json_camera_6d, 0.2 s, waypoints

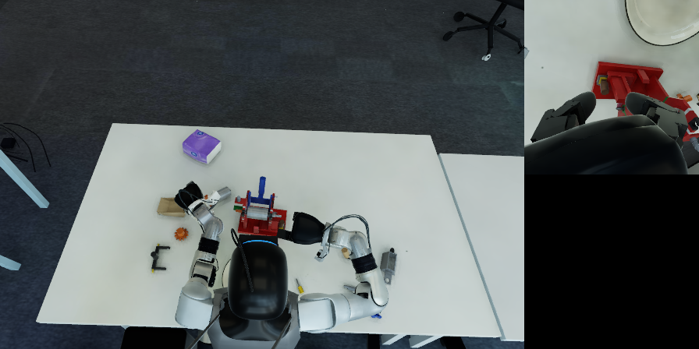R 90 177 970, -27 21 94, -96 -2 -27, 33, tips -15 64 130, -16 106 127, -50 43 60. L -213 84 1112, 11 21 97, -51 -83 24, 38, tips 9 58 125, 10 104 132, 45 40 55. Camera 1053, 3 -56 -83
{"right": {"position": [0.090, 0.177, 0.970], "rotation": [0.037, 0.978, -0.205, -0.962, -0.021, -0.271], "gripper": 0.033, "thumb": [-0.015, 0.064, 0.130], "index": [-0.016, 0.106, 0.127], "middle": [-0.050, 0.043, 0.060]}, "left": {"position": [-0.213, 0.084, 1.112], "rotation": [-0.855, 0.518, -0.017, -0.506, -0.830, 0.235], "gripper": 0.038, "thumb": [0.009, 0.058, 0.125], "index": [0.010, 0.104, 0.132], "middle": [0.045, 0.040, 0.055]}}

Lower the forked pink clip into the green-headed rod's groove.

{"right": {"position": [0.103, 0.204, 0.969], "rotation": [0.043, 0.974, -0.222, -0.966, -0.016, -0.257], "gripper": 0.030, "thumb": [-0.015, 0.063, 0.130], "index": [-0.016, 0.105, 0.127], "middle": [-0.050, 0.043, 0.060]}, "left": {"position": [-0.217, 0.083, 1.110], "rotation": [-0.853, 0.519, -0.048, -0.516, -0.826, 0.226], "gripper": 0.045, "thumb": [0.009, 0.059, 0.125], "index": [0.010, 0.103, 0.132], "middle": [0.045, 0.040, 0.055]}}
